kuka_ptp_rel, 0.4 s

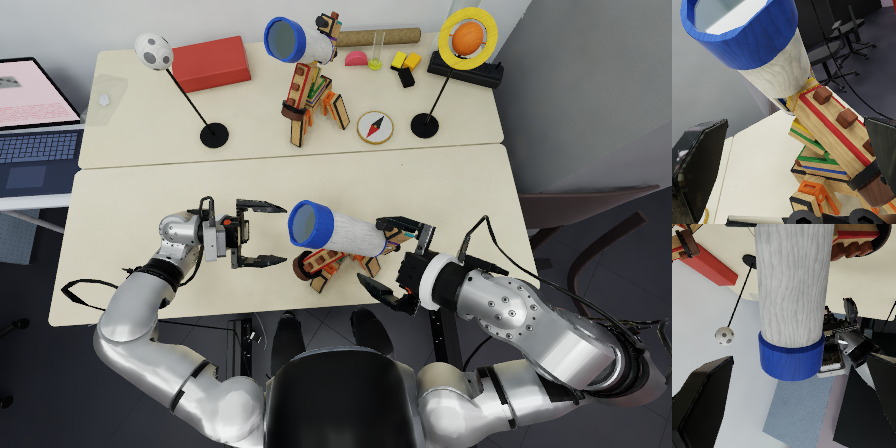R joints -113 -96 42 -31 -68 -69 -15, 206 -54 316, 49 63 -60, -87 36 -33, 75. L joints -85 72 -106 15 -101 -63 -81, 253 88 228, -11 -99 4, -88 8 -46, 79. Camera 138 0 703, 27 -1 -96, -5 -100 0

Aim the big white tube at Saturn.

R: PTP_REL {A1 4.77, A2 -12.71, A3 -0.60, A4 -8.78, A5 -10.26, A6 9.98, A7 -14.61}
R: GRIP(75.4)
L: PTP_REL {A1 13.44, A2 -7.53, A3 16.25, A4 -0.22, A5 -6.37, A6 14.65, A7 -3.62}
L: GRIP(79.5)
